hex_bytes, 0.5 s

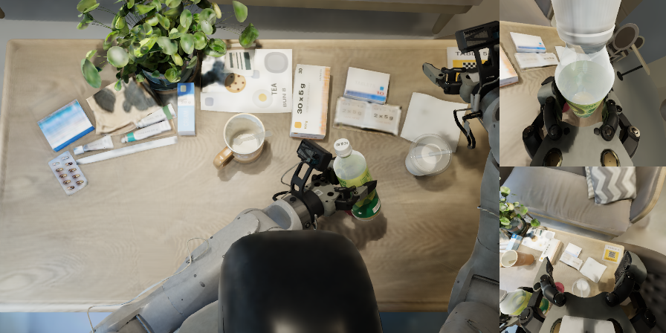R 377 1125 431, -25 58 78, 96 2 28, 121. L 218 1273 234, 80 28 52, 57 -60 -56, 69. Camera 1469, 0 98 20, 100 0 0

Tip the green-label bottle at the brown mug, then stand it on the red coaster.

80080080080080080000065B7D4935842831C6BC4E
